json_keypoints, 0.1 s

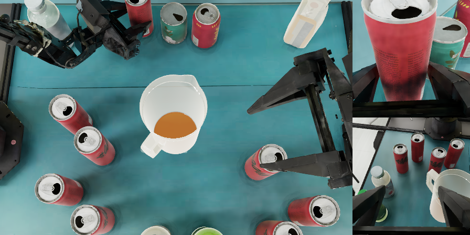R -67 -95 390, -14 86 -50, 99 17 0, 64. L 306 101 75, 63 -74 -24, -76 -65 0, 54. Camera -165 6 807, 28 1 -96, 0 -100 -1
{"right": {"points": [-49.9, -198.2, 450.0, -108.3, -102.4, 390.3, -25.7, -88.5, 390.6]}, "left": {"points": [229.7, 189.5, 103.3, 277.5, 76.8, 75.0, 333.9, 125.2, 75.0]}}

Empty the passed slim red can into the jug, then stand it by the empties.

{"right": {"points": [-49.8, -198.2, 449.8, -108.7, -102.6, 390.0, -25.3, -88.5, 390.3]}, "left": {"points": [226.9, 193.0, 100.7, 278.7, 84.2, 71.2, 326.3, 125.0, 71.0]}}
